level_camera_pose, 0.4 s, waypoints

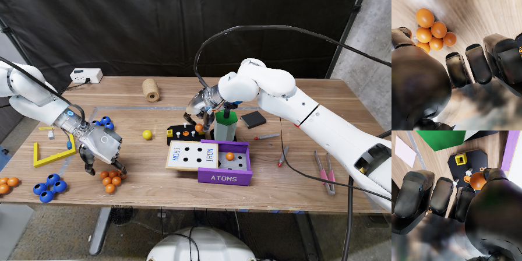R 10 525 506, 11 99 4, 67 -4 -74, 26, tips -21 -142 240, -21 -181 241, -3 -138 146, 20 -138 142, 36 -148 131. L -289 571 358, -17 98 -1, 98 17 7, 75, tips -38 125 232, -39 212 233, -6 148 137, 11 154 131, 27 162 117. Camera 631, -1 73 68, 100 1 0
R502631377511599504567496426026t500500500i500500500m500500500r500500500l500500500 L428643339483598499598517507075t500500500i500500500m500500500r500500500l500500500

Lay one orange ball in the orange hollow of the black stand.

R492638387527596509561491421018 L428643340483598499598517507078
